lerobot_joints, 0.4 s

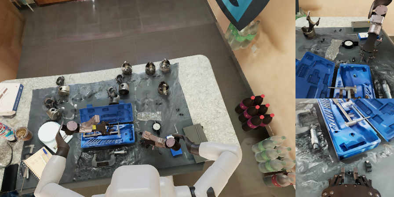R joints 54 49 -103 -102 53 3 1, 351 -9 15, 31 76 -57, 92 -38 0, 23. L joints -30 51 39 -78 -26 5 -69, 433 180 98, 9 -82 -57, -99 -12 0, 18. Camera 43 -41 1264, 45 -3 -89, -10 -99 -2
{"right_j1.pos": 53.5, "right_j2.pos": 49.4, "right_j3.pos": -102.9, "right_j4.pos": -101.6, "right_j5.pos": 52.6, "right_j6.pos": 2.5, "right_j7.pos": 1.0, "right_grip.pos": 32, "left_j1.pos": -30.3, "left_j2.pos": 51.5, "left_j3.pos": 38.7, "left_j4.pos": -78.0, "left_j5.pos": -25.7, "left_j6.pos": 4.9, "left_j7.pos": -68.9, "left_grip.pos": 26}

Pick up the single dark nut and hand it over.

{"right_j1.pos": 53.5, "right_j2.pos": 49.4, "right_j3.pos": -102.9, "right_j4.pos": -101.6, "right_j5.pos": 52.6, "right_j6.pos": 2.5, "right_j7.pos": 0.9, "right_grip.pos": 3, "left_j1.pos": -30.3, "left_j2.pos": 51.5, "left_j3.pos": 38.7, "left_j4.pos": -78.0, "left_j5.pos": -25.7, "left_j6.pos": 4.9, "left_j7.pos": -68.9, "left_grip.pos": 27}
